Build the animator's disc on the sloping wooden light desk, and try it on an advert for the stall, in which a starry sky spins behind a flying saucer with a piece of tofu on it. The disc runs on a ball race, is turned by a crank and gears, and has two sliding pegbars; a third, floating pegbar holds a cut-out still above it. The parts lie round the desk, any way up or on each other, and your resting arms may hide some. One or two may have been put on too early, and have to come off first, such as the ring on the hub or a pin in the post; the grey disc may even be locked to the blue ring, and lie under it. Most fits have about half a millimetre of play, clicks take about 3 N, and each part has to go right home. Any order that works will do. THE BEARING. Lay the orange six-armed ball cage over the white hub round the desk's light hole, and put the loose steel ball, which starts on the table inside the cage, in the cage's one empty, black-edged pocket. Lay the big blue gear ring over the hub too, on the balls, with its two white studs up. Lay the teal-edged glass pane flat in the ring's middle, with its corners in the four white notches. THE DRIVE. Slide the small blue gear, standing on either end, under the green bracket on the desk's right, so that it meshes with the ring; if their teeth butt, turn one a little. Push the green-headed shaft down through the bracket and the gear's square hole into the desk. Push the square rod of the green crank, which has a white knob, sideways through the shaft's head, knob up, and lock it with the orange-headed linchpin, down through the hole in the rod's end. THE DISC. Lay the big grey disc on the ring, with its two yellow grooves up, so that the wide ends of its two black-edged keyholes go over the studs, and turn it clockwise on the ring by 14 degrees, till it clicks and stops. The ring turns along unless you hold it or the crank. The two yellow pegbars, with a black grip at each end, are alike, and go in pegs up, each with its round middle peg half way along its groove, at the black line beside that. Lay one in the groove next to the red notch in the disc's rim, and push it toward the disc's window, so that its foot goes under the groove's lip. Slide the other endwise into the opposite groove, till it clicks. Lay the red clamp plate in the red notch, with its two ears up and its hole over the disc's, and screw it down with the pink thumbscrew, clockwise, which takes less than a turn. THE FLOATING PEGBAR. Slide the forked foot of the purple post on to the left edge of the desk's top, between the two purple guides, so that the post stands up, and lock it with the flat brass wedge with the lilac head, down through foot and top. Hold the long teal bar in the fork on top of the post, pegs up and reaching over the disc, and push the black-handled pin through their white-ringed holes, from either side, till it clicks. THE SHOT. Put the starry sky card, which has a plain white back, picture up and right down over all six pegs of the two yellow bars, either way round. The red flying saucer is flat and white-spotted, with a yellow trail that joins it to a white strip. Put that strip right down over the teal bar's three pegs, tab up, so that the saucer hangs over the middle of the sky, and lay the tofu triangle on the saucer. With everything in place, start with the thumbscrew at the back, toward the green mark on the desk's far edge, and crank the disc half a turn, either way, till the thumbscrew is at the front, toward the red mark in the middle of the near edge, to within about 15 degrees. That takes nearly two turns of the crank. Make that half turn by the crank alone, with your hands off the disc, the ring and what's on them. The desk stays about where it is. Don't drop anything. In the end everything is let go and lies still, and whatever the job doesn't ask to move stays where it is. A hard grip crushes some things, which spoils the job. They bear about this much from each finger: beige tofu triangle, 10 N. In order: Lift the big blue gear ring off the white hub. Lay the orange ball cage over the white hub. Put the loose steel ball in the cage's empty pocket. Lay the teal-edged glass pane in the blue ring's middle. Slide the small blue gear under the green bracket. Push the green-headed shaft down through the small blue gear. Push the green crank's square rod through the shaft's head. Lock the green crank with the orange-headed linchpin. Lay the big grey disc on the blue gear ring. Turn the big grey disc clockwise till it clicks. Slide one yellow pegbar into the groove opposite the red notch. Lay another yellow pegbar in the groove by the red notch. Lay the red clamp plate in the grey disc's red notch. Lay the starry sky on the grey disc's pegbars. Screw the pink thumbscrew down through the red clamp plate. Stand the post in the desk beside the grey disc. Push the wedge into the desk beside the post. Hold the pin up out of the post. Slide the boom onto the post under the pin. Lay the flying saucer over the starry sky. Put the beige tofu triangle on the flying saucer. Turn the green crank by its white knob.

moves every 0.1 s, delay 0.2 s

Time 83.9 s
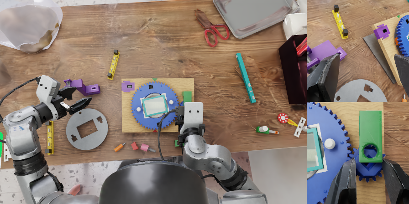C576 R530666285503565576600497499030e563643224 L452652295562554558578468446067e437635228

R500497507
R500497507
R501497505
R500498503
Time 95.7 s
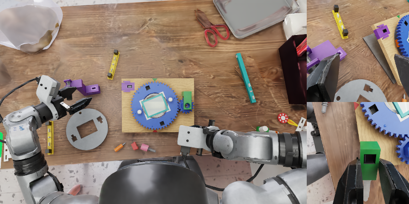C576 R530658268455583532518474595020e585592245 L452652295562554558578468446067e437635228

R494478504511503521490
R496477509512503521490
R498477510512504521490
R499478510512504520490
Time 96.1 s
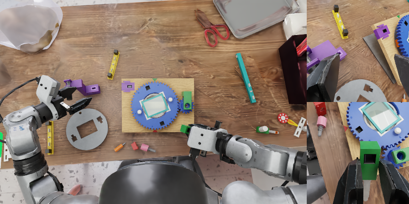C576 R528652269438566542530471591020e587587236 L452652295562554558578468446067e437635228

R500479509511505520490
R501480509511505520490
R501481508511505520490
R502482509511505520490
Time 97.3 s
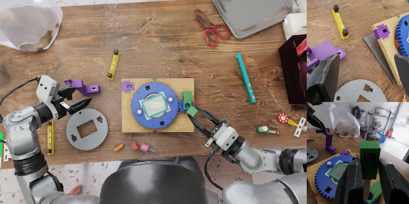C576 R528637279428495569568479570020e586604242 L452652295562554558578468446067e437635228

R503500506506502508490
R502503505504501504490
R502504504503501502490
R502505502
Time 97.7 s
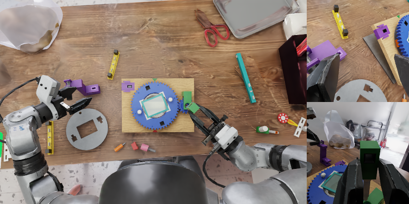C576 R528637282431483570572482567020e585610244 L452652295562554558578468446067e437635228

R502506501
R502506502
R501505502
R501503501
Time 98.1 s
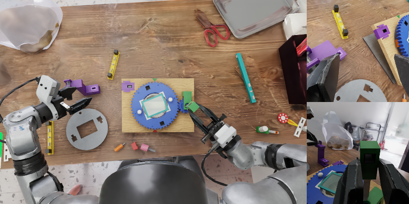C576 R528639283432482571573482566020e584613244 L452652295562554558578468446067e437635228

hold
hold
hold
hold
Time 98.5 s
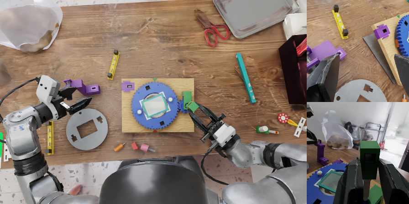C576 R528640283432482571573482566020e584614245 L452652295562554558578468446067e437635228

R501502500
R501504500
R501506501
R501505501
R501506501
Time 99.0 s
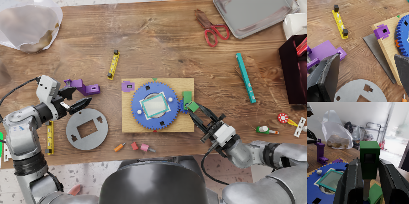C576 R529641283432482571573482566020e583615245 L452652295562554558578468446067e437635228

R501506501
R501504501
hold
hold
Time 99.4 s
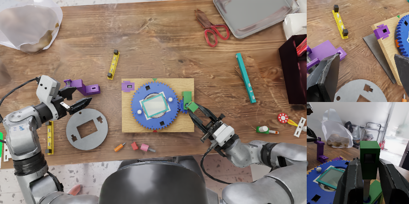C576 R529643283432482571573482566020e583616245 L452652295562554558578468446067e437635228

hold
hold
R500502500
R500504500
R500505501
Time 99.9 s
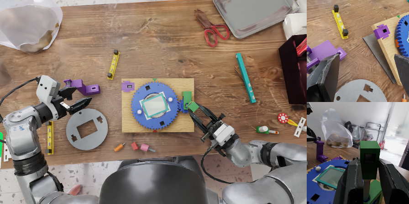C576 R529643284432482571573482566020e582617245 L452652295562554558578468446067e437635228

R500504502
R500505502
R501506502
R501506502
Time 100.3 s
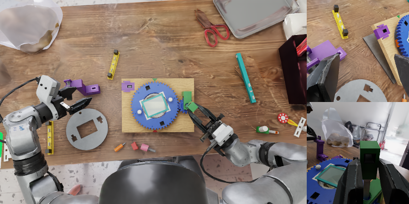C576 R529645284431481570573482566020e582619245 L452652295562554558578468446067e437635228

R501506502
R500507502
R500507502
R501507502
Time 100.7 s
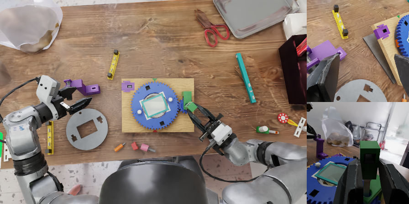C576 R529647284431481570573482566020e580620245 L452652295562554558578468446067e437635228

R501507503
R501506503
R501507503
R501507503
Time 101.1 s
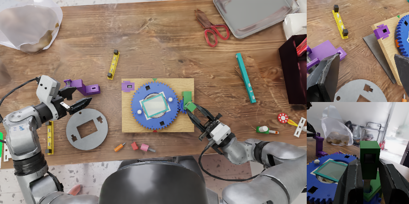C576 R529649285431481570573481566020e579623246 L452652295562554558578468446067e437635228

R501507503
R501506503
R501507503
R501507503
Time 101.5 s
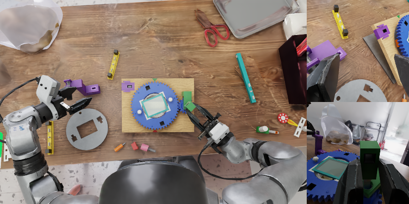C576 R529651286432481570573482566020e578625246 L452652295562554558578468446067e437635228

R501507503e497508495
R501507502e497508495
R501506503
R501507503
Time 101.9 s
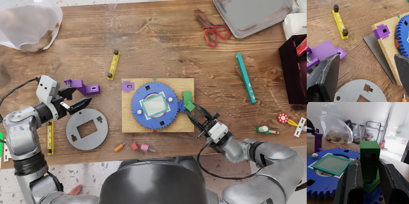C576 R529654286432481571573482566020e576627245 L452652295562554558578468446067e437635228

R501508503
R500507503
R500506502
R500500500500500500490
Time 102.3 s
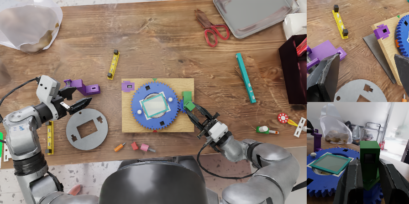C576 R529654287432479570573483566020e575629245 L452652295562554558578468446067e437635228

hold
hold
hold
hold
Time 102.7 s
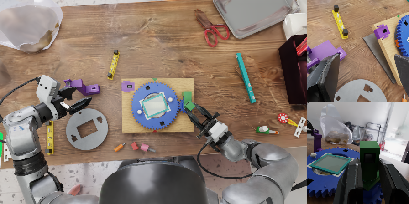C576 R529654287432479570573483566020e575629245 L452652295562554558578468446067e437635228

R500500500501500498490
hold
R500501500
R500502500
R501503501
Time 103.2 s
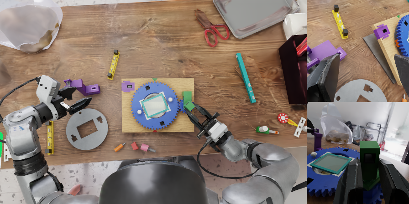C576 R529655286432480570573482566020e575629245 L452652295562554558578468446067e437635228

R501503501
R500503500
R501503501
R501503501
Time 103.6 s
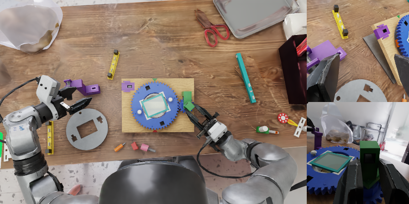C576 R529655287431479570573481566020e574630245 L452652295562554558578468446067e437635228

R501503501
R501502501
R501502501
R501502501
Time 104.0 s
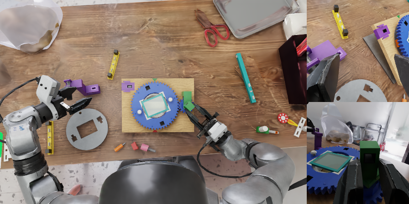C576 R529656287431479569573482566020e573631245 L452652295562554558578468446067e437635228

R501502501
R500502501
R500502501
R500502501
R500502500499500499514
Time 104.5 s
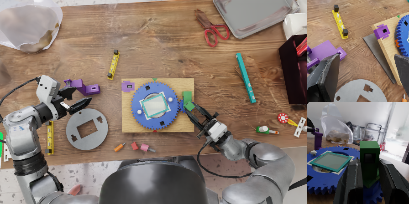C576 R529656287431479570573482566020e573631245 L452652295562554558578468446067e437635228

R500502500500500499513
R500501500500500499510
R500497501
R500497500
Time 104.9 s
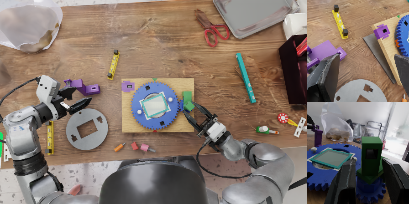C576 R529657287431481570572481566031e573631245 L452652295562554558578468446067e437635228

R501498500
hold
hold
hold
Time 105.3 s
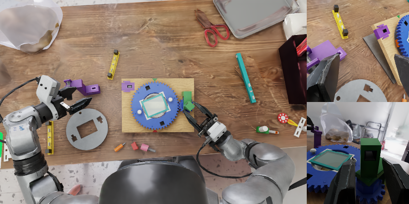C576 R529656287432480570573481566031e574630244 L452652295562554558578468446067e437635228

hold
R505492492
R511485484
R520484480496498494500
R524486480492496489500
R516493486493497491500
